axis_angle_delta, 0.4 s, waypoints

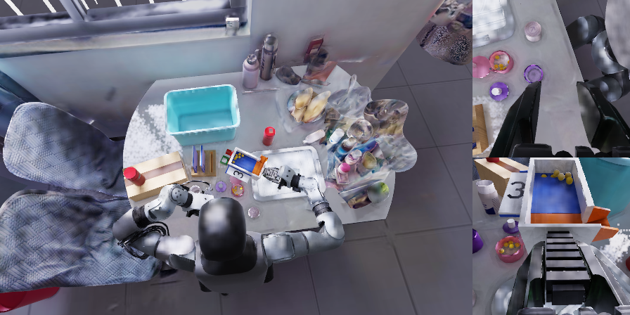R 284 -158 129, 47 84 -28, 88 -47 5, 22. L 143 64 194, -19 -58 -80, -96 29 2, 34. Camera -21 -20 1068, 37 -2 -93, -8 -100 -1

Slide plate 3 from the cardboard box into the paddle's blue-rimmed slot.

right position: -0.5 -0.2 -1.4; rotation: 0.73 -0.68 0.06 8.0; gripper: 0.0
left position: 0.0 0.0 0.0; rotation: -0.07 -0.75 0.66 0.4; gripper: 3.4
